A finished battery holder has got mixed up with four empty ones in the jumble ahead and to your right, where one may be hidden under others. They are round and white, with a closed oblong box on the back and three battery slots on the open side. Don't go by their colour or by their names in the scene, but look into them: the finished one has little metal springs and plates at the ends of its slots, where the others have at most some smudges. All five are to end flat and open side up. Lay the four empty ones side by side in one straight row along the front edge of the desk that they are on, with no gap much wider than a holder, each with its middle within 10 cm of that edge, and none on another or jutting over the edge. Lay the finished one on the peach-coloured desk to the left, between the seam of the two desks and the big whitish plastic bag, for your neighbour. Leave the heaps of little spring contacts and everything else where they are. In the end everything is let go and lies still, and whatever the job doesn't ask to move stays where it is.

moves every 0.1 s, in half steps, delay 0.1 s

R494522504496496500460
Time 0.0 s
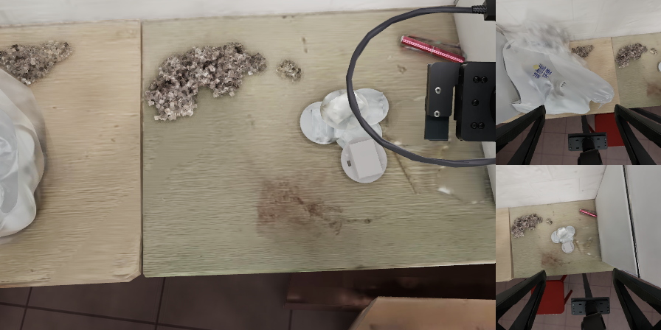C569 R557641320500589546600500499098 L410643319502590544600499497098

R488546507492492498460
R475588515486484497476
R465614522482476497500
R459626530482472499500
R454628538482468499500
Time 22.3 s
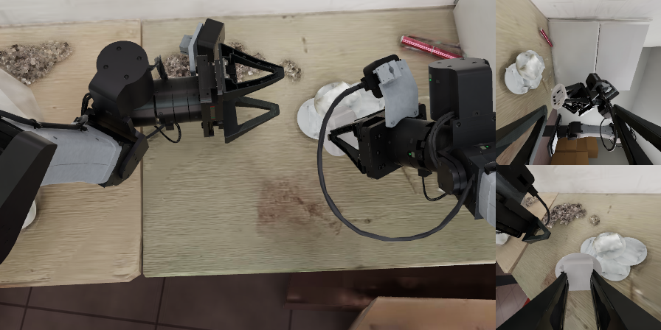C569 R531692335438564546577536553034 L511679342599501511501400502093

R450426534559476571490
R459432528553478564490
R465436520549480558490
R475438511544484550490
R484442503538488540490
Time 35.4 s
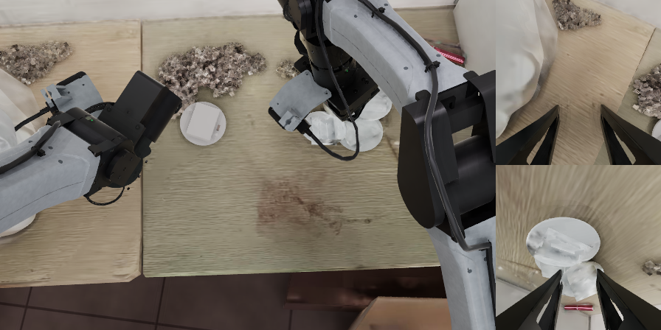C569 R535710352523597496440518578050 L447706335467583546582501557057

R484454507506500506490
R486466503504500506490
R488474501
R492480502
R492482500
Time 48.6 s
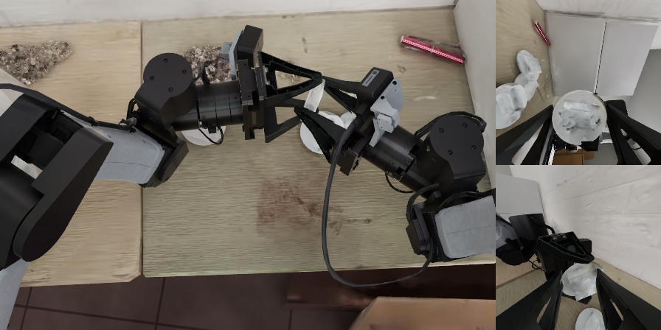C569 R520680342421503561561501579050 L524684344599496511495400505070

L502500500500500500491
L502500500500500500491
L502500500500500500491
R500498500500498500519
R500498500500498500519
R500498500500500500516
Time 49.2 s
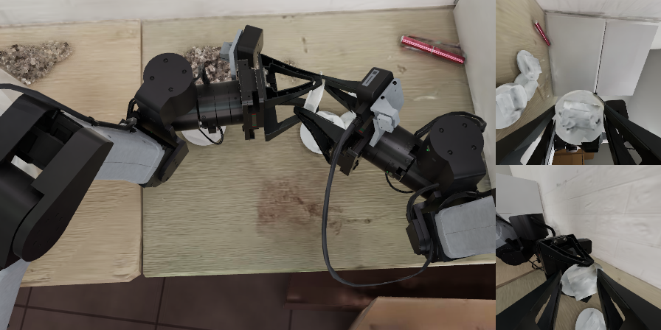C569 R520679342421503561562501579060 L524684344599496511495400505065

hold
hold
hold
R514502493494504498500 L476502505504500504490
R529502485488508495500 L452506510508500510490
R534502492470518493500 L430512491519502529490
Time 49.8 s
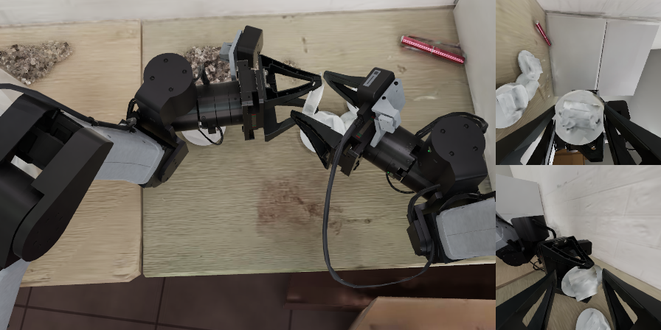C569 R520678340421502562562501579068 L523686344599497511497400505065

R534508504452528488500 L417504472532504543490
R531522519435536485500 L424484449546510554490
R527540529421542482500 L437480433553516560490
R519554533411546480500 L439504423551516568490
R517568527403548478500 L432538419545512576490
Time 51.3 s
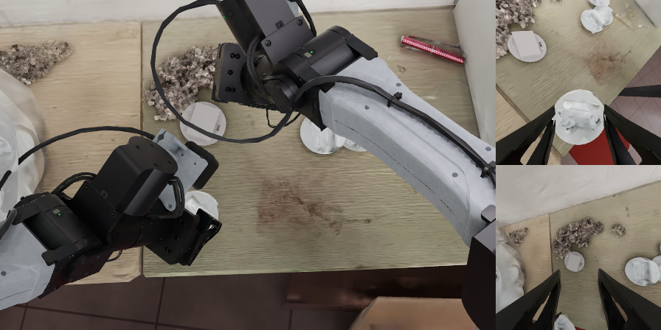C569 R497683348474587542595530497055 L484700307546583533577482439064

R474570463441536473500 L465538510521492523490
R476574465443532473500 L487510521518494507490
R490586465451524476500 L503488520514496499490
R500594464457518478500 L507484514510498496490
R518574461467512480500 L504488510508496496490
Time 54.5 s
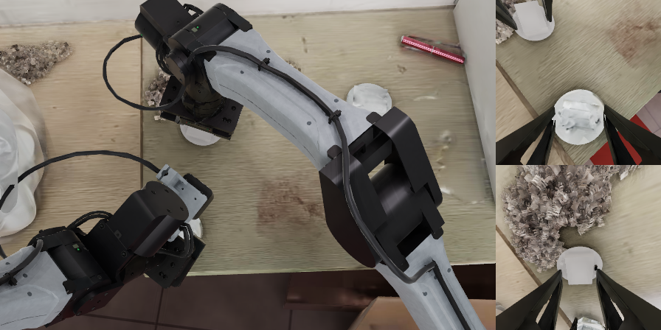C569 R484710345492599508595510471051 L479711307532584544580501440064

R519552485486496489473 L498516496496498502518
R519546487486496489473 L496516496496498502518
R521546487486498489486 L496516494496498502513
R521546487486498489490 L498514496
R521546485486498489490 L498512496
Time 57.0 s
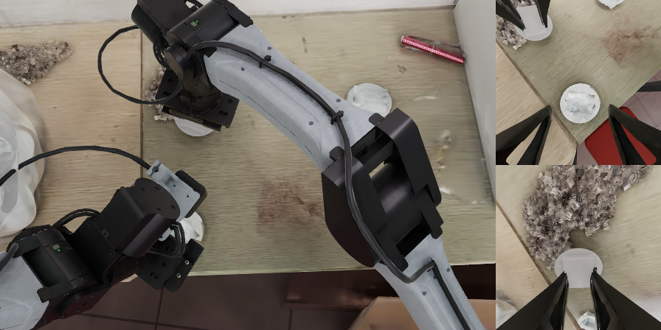C569 R483707346489599510595513472034 L477704305532584544580501440081

R520444495512490505490
R534432496522484509490 L500506496
R544434494531480513490 L500506496
R538442508541478520490 L500504498
R537458522547476524490 L500504498
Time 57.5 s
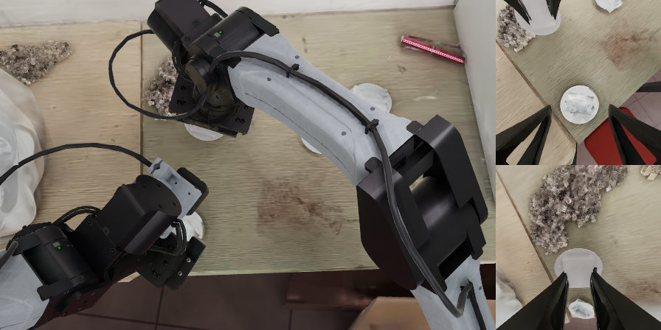C569 R488700341484597517596519479034 L478703306533584544580500440081

R537468528551474526490 L500504498
R539466530557470531490 L504486500494500492500
R535454528564466537490 L504468502489498483500
R535442528572462541490 L523454523476496461511
R533430529578458546490 L542446544465494440511
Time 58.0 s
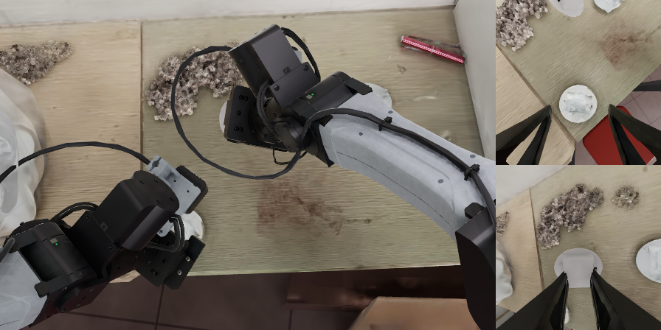C569 R501698340466586538593537500034 L478701306535584541580495440083

R531424531584456548490 L558450553455496426506
R531420527586454548490 L572460549450500420500
R531418521588452548490 L582458544450502416500
R531410515592450548490 L586448548452502412500
R530406509592450546490 L588436552454502408500
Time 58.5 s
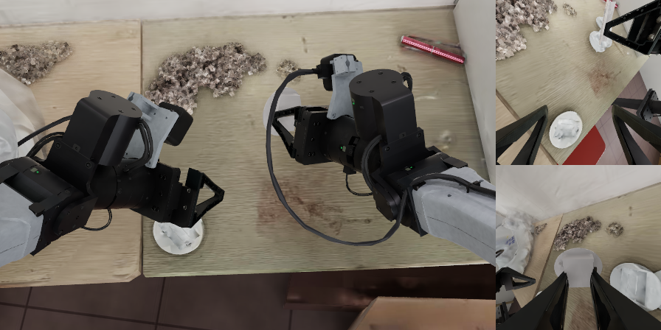C569 R514693341437553557577554534034 L485695318564573524574449457091

R528406501592450544490 L583428558454500406500
R518424495578454536490 L581426560456500406500
R513438487565460527490 L577420562456500408500
R501446484549470516490 L573418563462500410500
R495458484534480510490 L569412565466500414500
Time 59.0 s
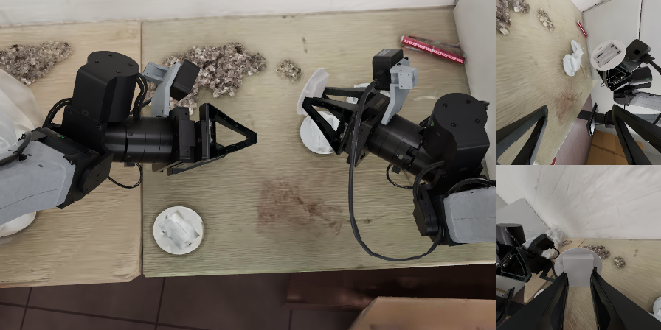C569 R521683343418511556553549569034 L499691330592538513539409486091

R495478486518488503490 L563416559475502429500
R498498492508492500490 L560420553485502441500
R500508496 L541430530496504460500
R500510498 L524448505501506474500
R502512500 L508470490503506486500
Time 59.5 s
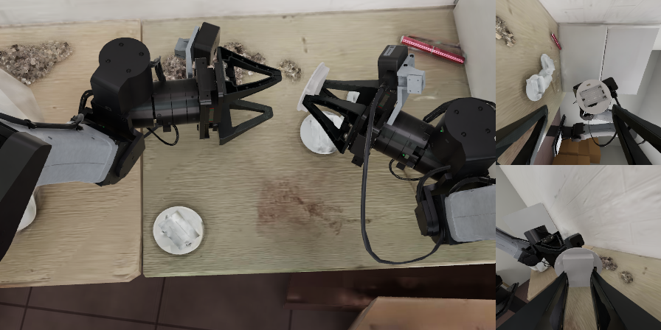C569 R520677342414502551547541578034 L510682343599506514505400504091

R502514500 L504486490502504492500
R502514500 L502492492504504494500
R502514500 L502496492504504496500
R502514502 L502498492504504496500
R502514500 L502500492504504498500
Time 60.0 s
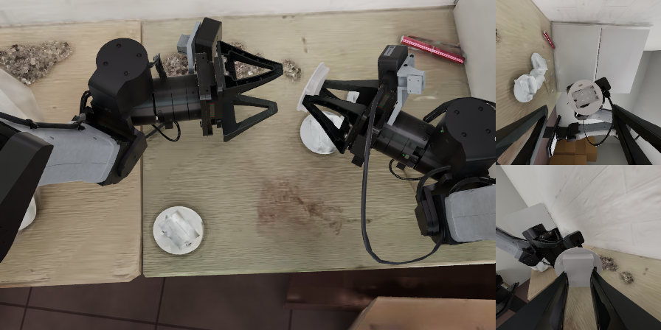C569 R520677342414501551547541578034 L511680343599502513502400504091

R502514500 L502500492504504498500
R502514500 L502500492504504498500
R502514500 L502500492504504498500
R502514500 L502500492504504498500
R502514502 L502500492504504498500
R504514502 L502500492504504498500
R504508502 L502500494
R502504502 L502504496
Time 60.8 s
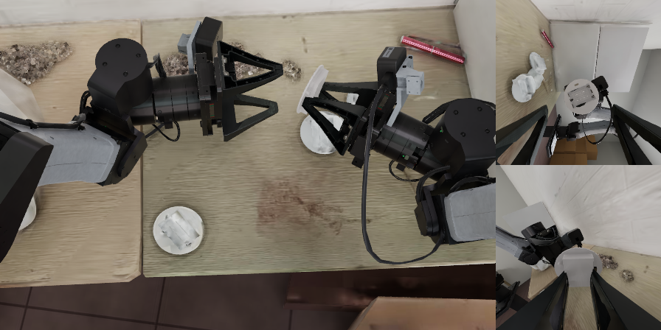C569 R520679341413502550546542578034 L511679343599501512501400503091

R502504502 L502506496
L502506496
L502506496
R502504502 L502506498
R502504502 L502506498
L502506498
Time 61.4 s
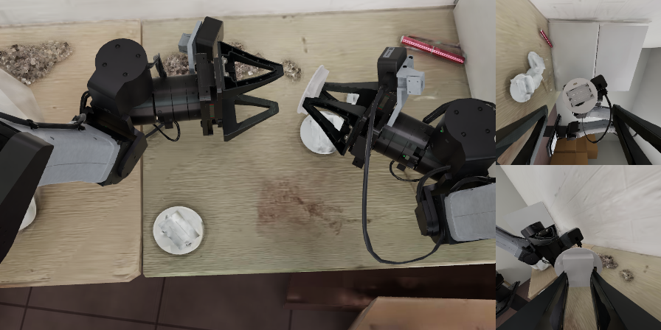C569 R521679341413502550546542578034 L511679342599501512501400503091

L502506498
L502506498
L500506498
L500506498
hold
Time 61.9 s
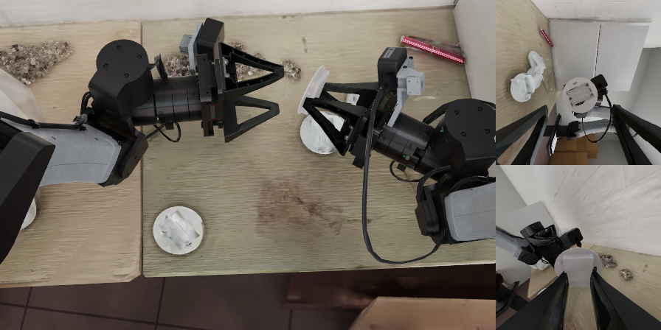C569 R521679342413502550546542578034 L511679342599501512501400503091

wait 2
L520502501498500494500
R500498500 L540502502495500488500
L554498504491498484500
L554490508491496480500
L541478514495494482500
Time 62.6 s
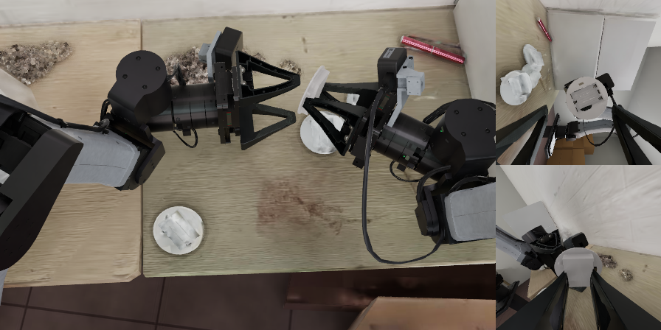C569 R521679342413503550546542578034 L518682340600498508497400506091

L531474519497492484500
L525484519496492492500
L523494517496492498500
L513496515496494500500
L503494512498494500500
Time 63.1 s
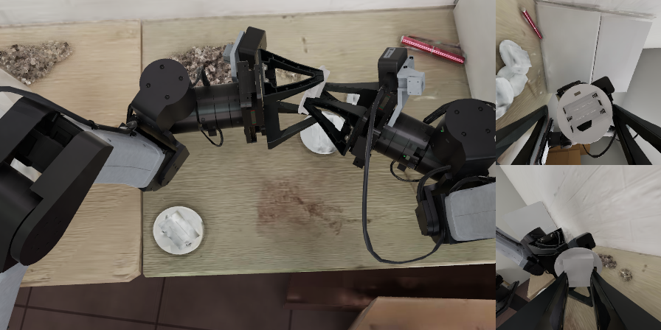C569 R521679342414503550547542578034 L525680341599491509491401506091

L499498514496494500500
L497498514496494502500
L497498514496494502500
L497498512496494502500
L497498512496494500500
L497498512496494500500
L497498512496494500500
L497498512496494500500
L497498512496494500500
L498498510
L498498508
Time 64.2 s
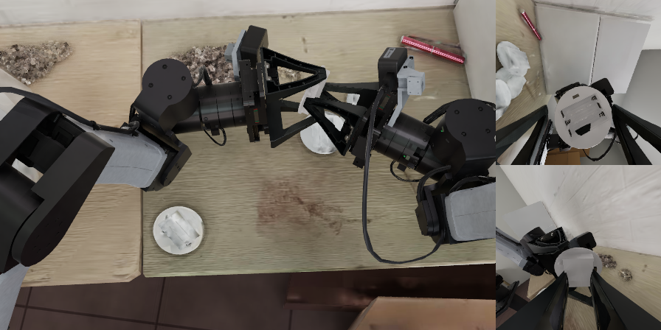C569 R521679342414503550547542578034 L525680342599491510490401507091

L498500506
hold
hold
hold
L500498500500502502464
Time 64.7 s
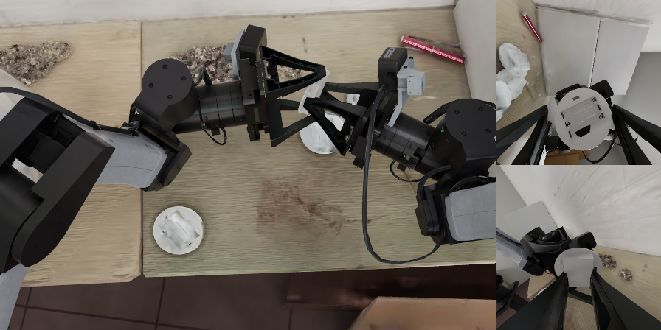C569 R521679342414503550547542578034 L525680342599491512490401508091

L500498500500502502464
L500498500502502500480
R500492500 L500502496500502502490
R500492500 L502502496500502502490
R500492500 L502502496500502502490
R500492500504500500519 L500502498
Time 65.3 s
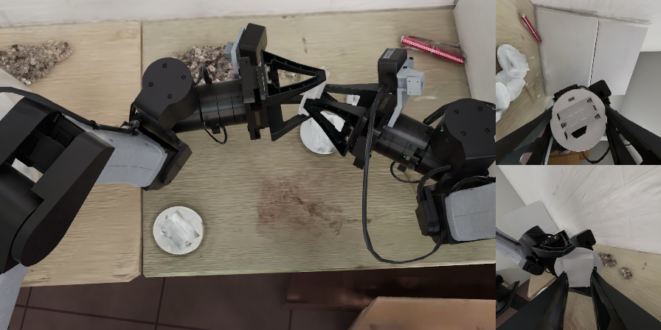C569 R521680342414504550547543577034 L525679343599491512490401507065

R500492500504500500519
R500494500504500500513
R500494500
R500496500 L500498496
L500498496
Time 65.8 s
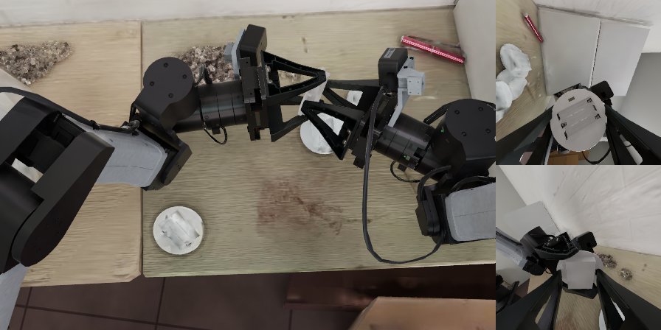C569 R521679342414503550547542578052 L525680343599492512491401509065

R514498493500498494500 L474502505502500504490
R531500487500496490500 L449508514502496508490
R537506490497490478500 L417516512501486530490
R532518493493486468500 L392516505500478548490
R520530499488482461500 L390504493501474564490
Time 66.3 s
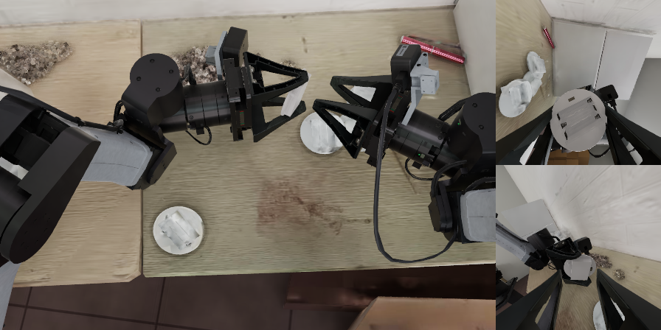C569 R525677341413506549548536580052 L517685345599501517499401512065

R514538501484480457500 L399504485505472570490
R512552497480478455500 L399536479498470580490
R512558493476478451500 L391574475488466590490
R515558489476476447500 L379594475482462595490
R517560489475474441500 L371592472482460597490
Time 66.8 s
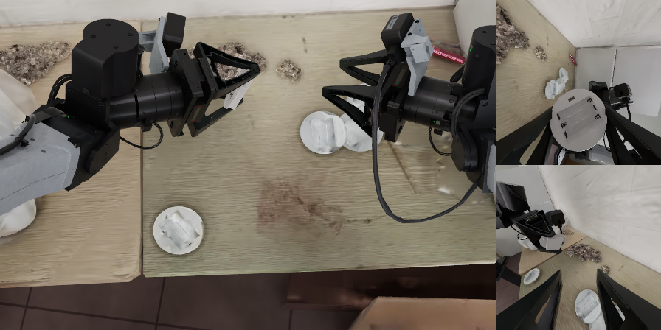C569 R527676346413528540546521586052 L499680344585537536536407511065

R522572491473472429500 L367576472486460597490
R527584487468470420500 L367556474490462596490
R531588481466470412500 L369540478492462594490
R529584473466466410500 L371530476494464592490
R533580469466466408500 L367528474494462592490
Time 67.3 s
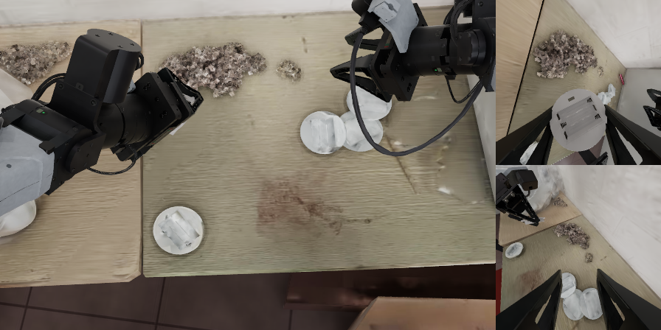C569 R530678355427563528538503592052 L477692340542578547574440532065

R541576472466466406500 L363526474494462594490
R551574472466466406500 L361534474494460594490
R557570475466466406500 L363548476494460594490
R569574473462464406500 L389572477493466574490
R577576473458462406500 L415580480495476556490
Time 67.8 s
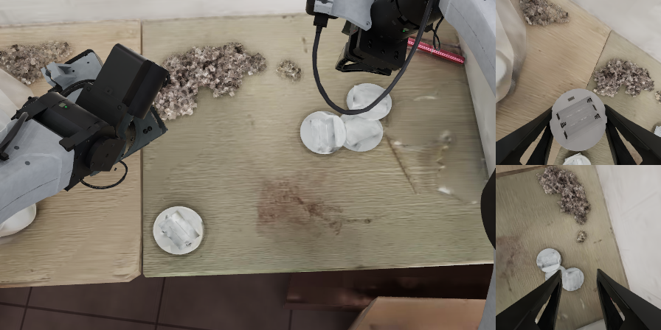C569 R533685361465593514517492598052 L456698337488587547585484550065

R586582462453466428500 L445552485500486534490
R590584450450472450500 L464528488501492520490
R573560439455482468500 L480506495503494512490
R554534448465490480500 L486502495504496508490
R534516457475496487500 L486504491502496508490
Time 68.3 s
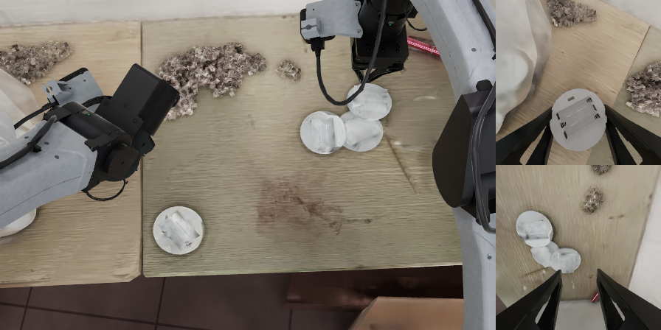C569 R542697362496600497499503600052 L449706336472585545583498556065

R520512463478496491500 L486506491500496508490
R516516463478498491500 L486506489500496508490
R516516463478498493500 L486506489500498508490
R514518463478500493500 L486506489500498508490
R514518465478500493500 L486506489498498510490
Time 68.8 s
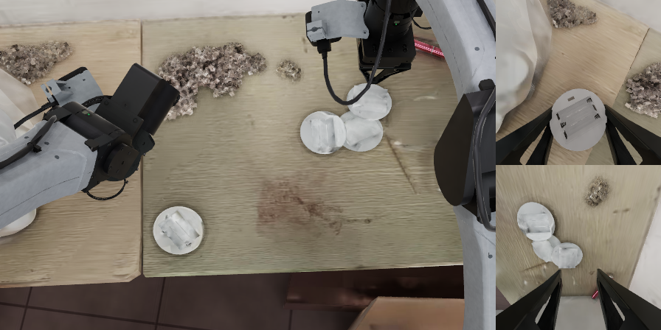C569 R543696362498600496497503600052 L449705336472584545583498556065

R514518465478500493500 L487506487498498510490
R514518465478500493500 L487506487498498510490
R514520465478500493500 L487508487498498510490
R514520463478500493500 L487508487498498510490
R514518467480500493500 L487508487498498508490
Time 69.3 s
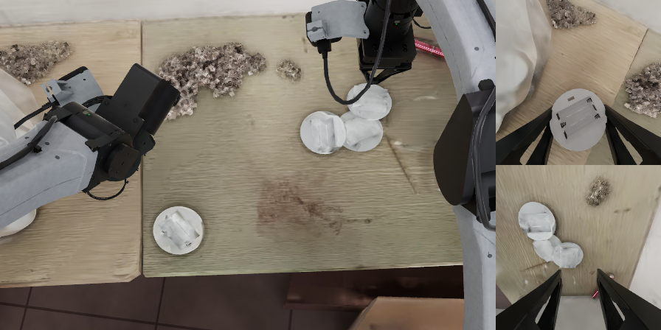C569 R544696361498600495497505600052 L449705336472584546583498556065

R511514468482500493500 L487508487498498508490
R511514468482500493500 L487508487498498508490
R511514470484500495500 L487508487498498508490
R511514470484500495500 L487508487498498508490
R511514470484500495500 L487508487498498508490
R511514470484500495500 L488506489498498506490
R511514470484500495500 L492504494
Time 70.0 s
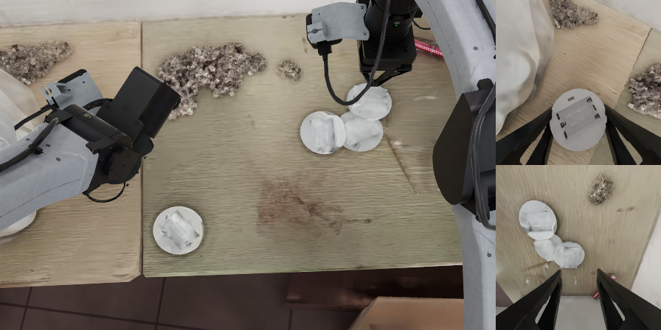C569 R544697361499600495497505600052 L448706335470584545582499557065

R511514470484500495500 L494502494
R509514472484500495500 L494502494
R509512478486500495500 L494502494
R507510486490500498500 L494502494
R504506492 L494502494
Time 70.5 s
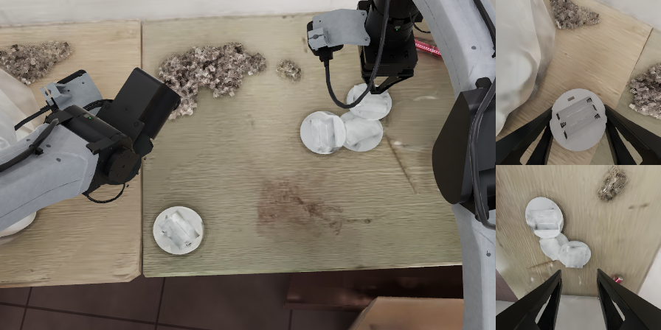C569 R545698358500599489497511599052 L448706335469584546582499557065

R504500496 L496502494
L496502496
L498502496
hold
hold
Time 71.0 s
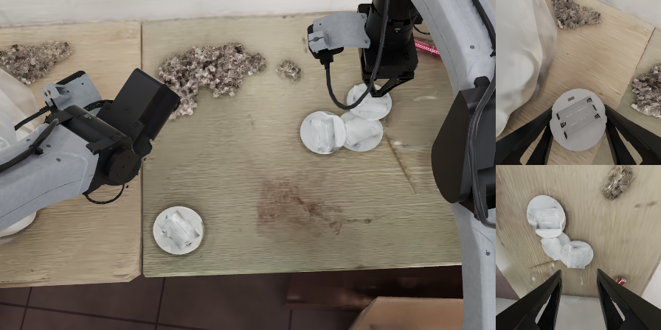C569 R545699357501599488497512599052 L448706335468584545582500557065

hold
hold
hold
hold
hold
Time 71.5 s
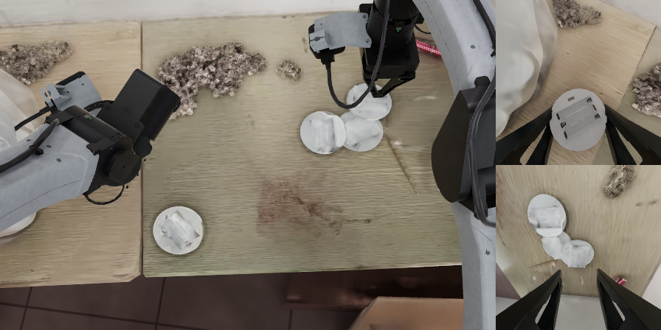C569 R545698357501599487497513599052 L448706335468584545582501557065

hold
R500516498502510500500 L498510502
R502532494502518502500 L496520502
R502544494502524502500 L496526504500500502490
R500530502510528504500 L496528508
R493510516516524507500 L499520514
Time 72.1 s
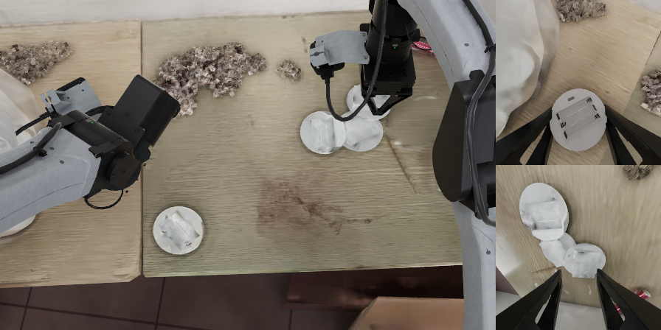C569 R547707353502598480504519598052 L447709333467584543582503557065

R491506516518520507500 L501514516
R491512514514514507500 L501510514
R491516512512510507500 L502512510
R489502514512508507500 L500514508
R489506514510506504500 L500514506
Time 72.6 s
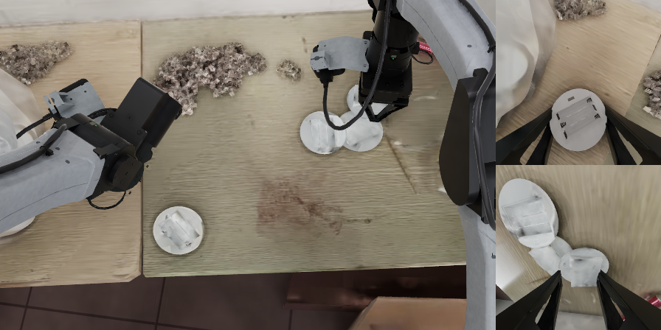C569 R547710353500599483511517598052 L447710335467583545582502557065

R491504514510506504472 L500514504498502500517
R491504512510504504472 L502514504498502498517
R491504512510504504474 L500514502496502498513
R491504512510504504474 L500514500
R491504512508504504474 L500514500
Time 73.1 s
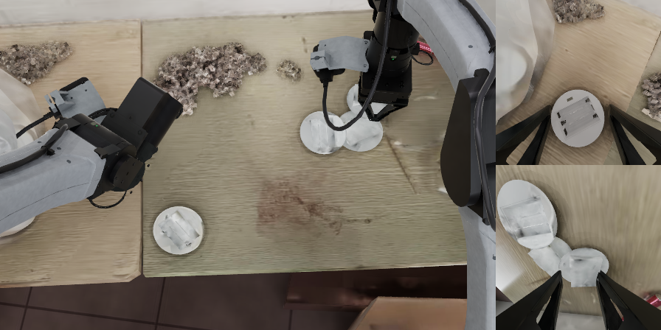C569 R547710353500599484512516598050 L447710336467582546582501557081

R491504512508504504490 L500514500
R491486512508504504490 L510482496498500496500
R492468510506504504490 L520448495502500494500
R492468510506502502490 L518442491498500496500
R490472508504500500490 L516438491498502496500
R492484500 L514450497502500494500
R494490496 L510464498502500494500
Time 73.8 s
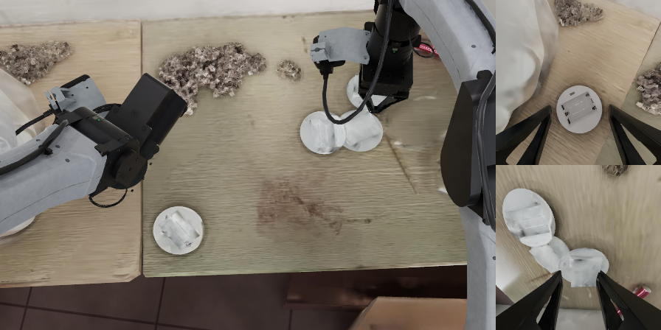C569 R547707355499599487512513598050 L448706334465583544582504557081

R496496496 L510474502502500494500
R494498496 L512474507504500492500
R494498498 L514472511506500492500
R494498498 L516472511506500490500
R494498498 L516472511506500490500
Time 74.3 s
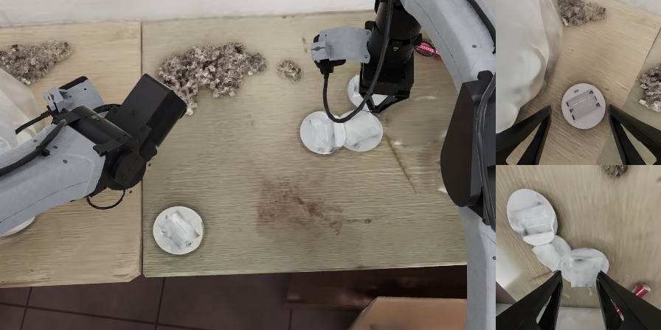C569 R547707355500599486512514598050 L447706332464583542582507557081

R494498498 L515472513506500490500
R496498498 L515472513506500490500
L515472513506500490500
L515472513506500490500
L515472513506500490500
L514474511506500492500
L510482506504500494500
L504494502
hold
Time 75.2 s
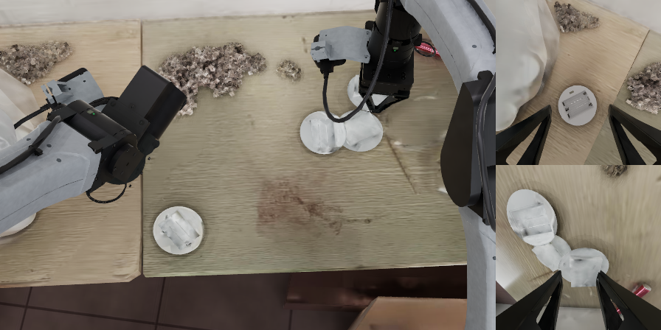C569 R547707355500599486512514598050 L449702334467583544582502557081

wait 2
R500508506514500501490
R501516514526500501490
R503514522534498502490
R498502544542498504490
R498520542530498501490
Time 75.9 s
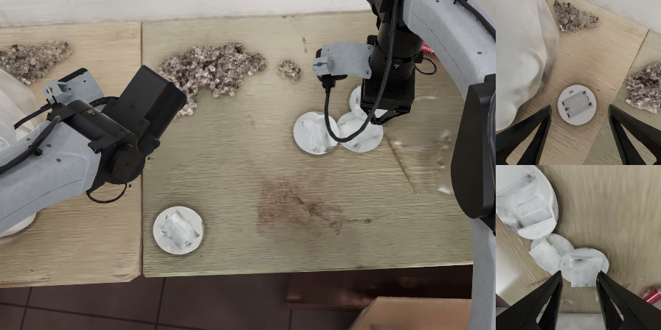C569 R548710352500600491513509599050 L449702334467584544582502557081

R496538536518498501490
R497538532512498501490
R497540530510498500490
R497540528510498500514
R497538528510498500506
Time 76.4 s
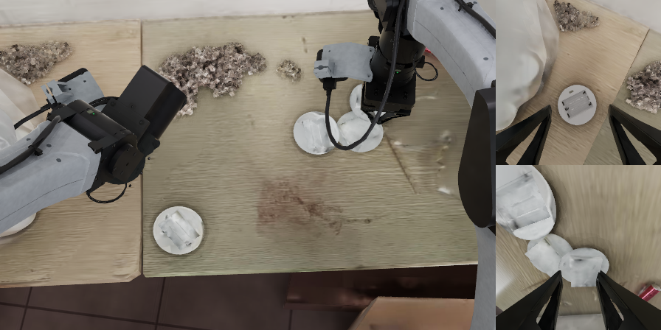C569 R548710353499600495513505599051 L449702334468584544582502557081

R497538528510500500500
R497538520506500500500
R497538524508500500500
R497538524508498500500
R497538524508498500500
R497522524506500500500
R497506526506502498500
R489508532506502498500
R480508539508500500500
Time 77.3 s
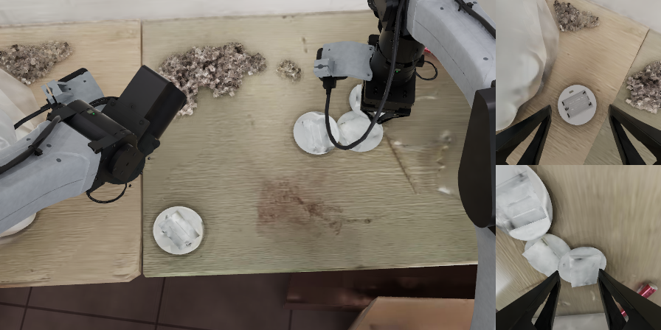C569 R548710354500600497513503599056 L449702334468584544582502557081

R483522531506500500500
R487536521
R491526520506500502500
R491516522508498506500
R491516520506498506500
R491516520506498504500
R491516518506500504500
R491516520506500504500
R491516520506498504500
R491516520506498506500
R491516520506498506500
R491516520506498504500
R491516520506500504500
R491516520506500506500
R491516520508498506500
R491516522508498506500
R491518520506498504500
R495494512500498502500
R500472504492496500500
R500464510490494500500
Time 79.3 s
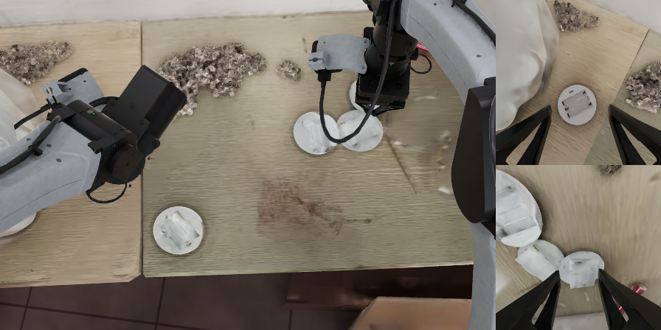C569 R547709357501600499513501599056 L449702334468584544582502557081

R502464508486492499500
R504488496486492499494
R505508486486494499494
R503528482488494499500
R500540490492496500500
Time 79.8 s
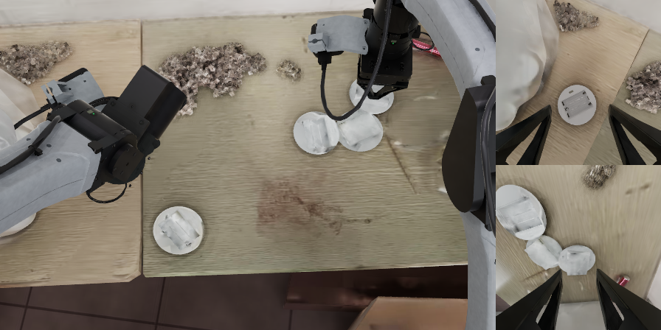C569 R546703359501600495511504599051 L449702334468584544582502557081

R500548494494496500500
R500550502
R500542508
R499536512
R499526512
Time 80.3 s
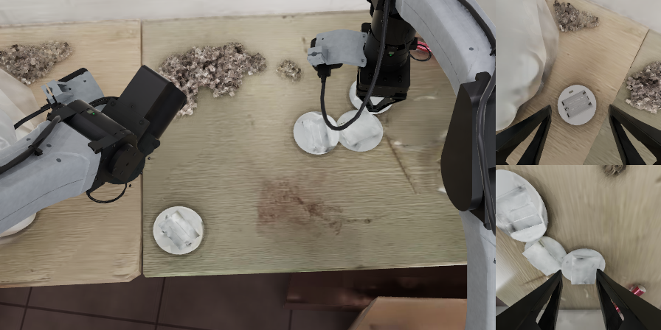C569 R547709356502600491510508599051 L449702334468584544582502557081

R499526512
R500524510
R500524510
R500526510
R500524510
R500524510
R500524510
R500526510
R500526510
R498524510
R498524508
R498524508
R495498520510498502500
R493472530518498505500
R495462532520498505500
R495456528520498505500
R497458520516498503500
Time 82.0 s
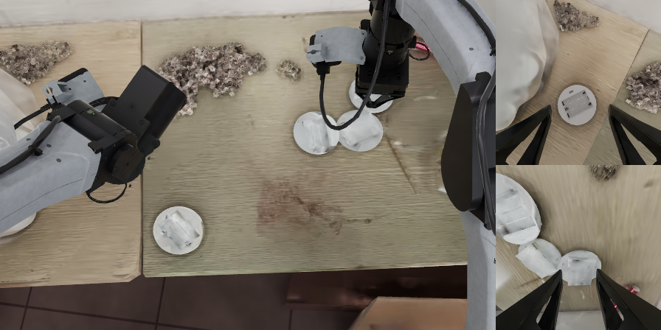C569 R546709358502600495510505599050 L449702334468584544582502557081

R497462516514498503500
R500482510508498502500
R502502506502498500500
R502512502498498500500
R500520502496498500500
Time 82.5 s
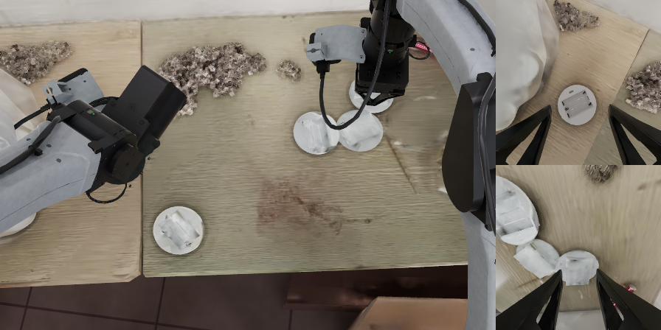C569 R546708359501600496510504599050 L449702334468584544582502557081

R502524500
R502526500494498500500
R500518502
R500516502
R500516502
R500516502
R500516502
